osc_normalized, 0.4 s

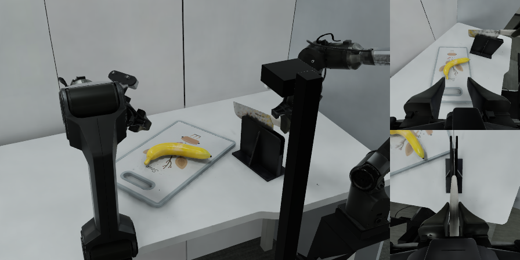R 214 -218 167, 24 4 -97, 20 -98 0, 18. L 336 137 198, 39 -65 -65, -86 -51 0, 49. Camera -663 412 800, 79 -33 -52, -39 -92 0

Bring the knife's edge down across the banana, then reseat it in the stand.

[-0.002, -0.002, -0.098, 0.000, 0.000, 0.000, 1.00, 0.000, 0.000, 0.000, 0.000, 0.000, 0.000, 0.00]
